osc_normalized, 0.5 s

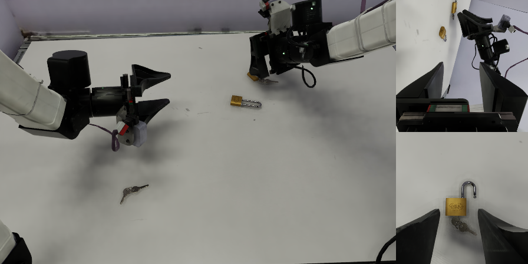R 528 -146 44, 74 39 -55, 47 -88 0, 57. L 379 95 103, 20 -97 -16, 26 -10 96, 57. Camera -106 24 535, 65 0 -76, -2 -100 -2

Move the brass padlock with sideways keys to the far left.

[0.001, 0.005, -0.001, 0.000, -0.006, 0.002, -0.38, 0.000, 0.000, -0.004, -0.001, 0.001, -0.004, -0.37]
